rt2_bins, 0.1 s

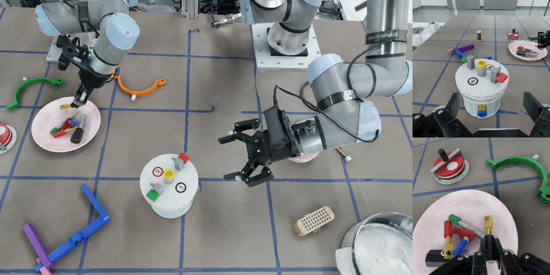R 333 -330 62, 13 -58 -80, -98 2 -17, 15. L 580 85 192, 9 -89 -44, -99 -10 1, 88. Camera 876 14 801, -50 5 -86, 1 100 5

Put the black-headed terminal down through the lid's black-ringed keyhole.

0 128 128 128 128 128 128 255 128 128 128 128 128 128 0
